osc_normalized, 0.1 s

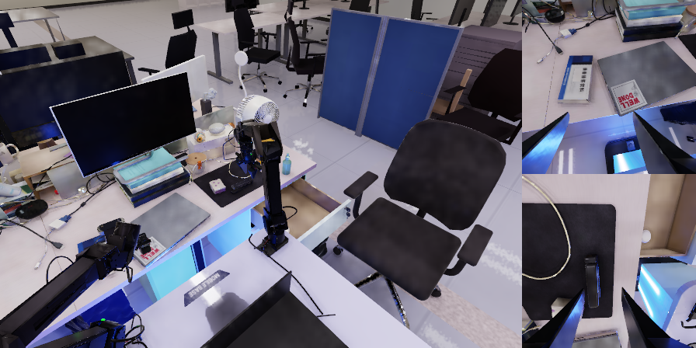R 310 -432 308, -3 -7 -100, -100 0 3, 49. L 216 164 367, 73 -11 -67, -16 -99 -1, 86. Camera -497 217 1124, 59 -52 -62, -67 -75 0

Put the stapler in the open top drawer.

[0.024, 0.007, 0.005, 0.000, 0.000, 0.000, -0.11, 0.000, 0.000, 0.000, 0.000, 0.000, 0.000, -0.99]
